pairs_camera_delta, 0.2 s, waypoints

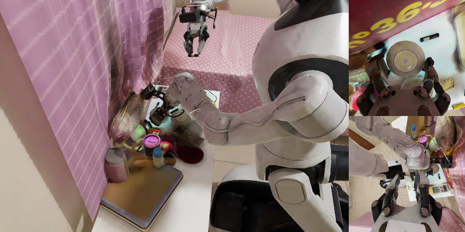R 75 -247 1091, -14 99 -8, -88 -9 47, 39. L -66 -3 1302, -39 45 80, 51 -62 60, 94. Camera 936, -1 -71 -71

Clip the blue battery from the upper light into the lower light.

R: position x=+0 y=+0 z=-1 rotation rx=+0.1 ry=+0.1 rz=+0.0 grip=-13 | L: position x=-1 y=+0 z=+0 rotation rx=+0.1 ry=+0.2 rz=+0.2 grip=+10
